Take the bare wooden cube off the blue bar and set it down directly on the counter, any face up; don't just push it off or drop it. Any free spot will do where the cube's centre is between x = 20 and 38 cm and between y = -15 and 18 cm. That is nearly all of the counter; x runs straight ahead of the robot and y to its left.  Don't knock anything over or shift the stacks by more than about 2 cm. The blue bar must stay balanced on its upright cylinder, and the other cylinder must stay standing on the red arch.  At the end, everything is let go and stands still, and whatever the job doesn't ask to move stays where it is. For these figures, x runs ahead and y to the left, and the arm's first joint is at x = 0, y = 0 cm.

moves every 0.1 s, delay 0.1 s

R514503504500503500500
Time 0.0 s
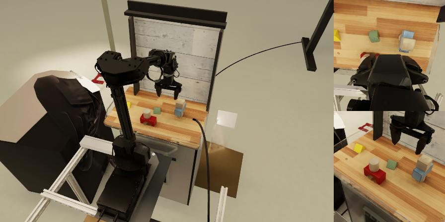C545 R498638405500600503403499524056

R526508506499505499500
R524508505499505499500
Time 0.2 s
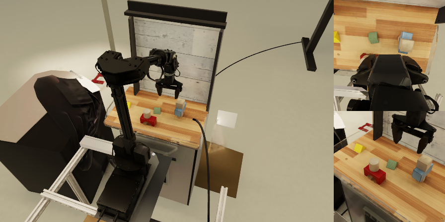C545 R500638406500600504403499526056

R520509503498503499500
R519508504499502499500
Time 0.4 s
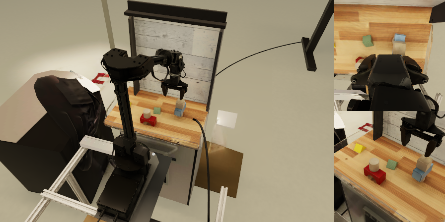C545 R505639407500600503405499530056

R519508504499503500500
R516508503499502500500
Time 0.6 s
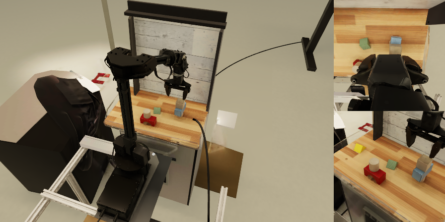C545 R508640407500600503405499532056

R510505502
R505507499498502499500
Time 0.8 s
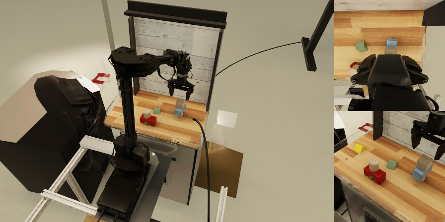C545 R510641408500600502406499534056

R502509499498503499500
R502511499498503500500
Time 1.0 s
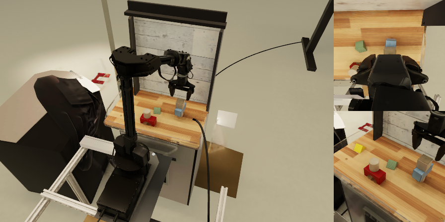C545 R511642408499600502406499535056

R502510498
R499505499
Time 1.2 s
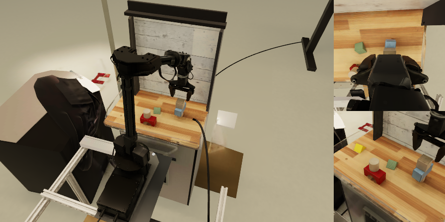C545 R511643408499600502407499537056

R498500501500499499500
R498501501
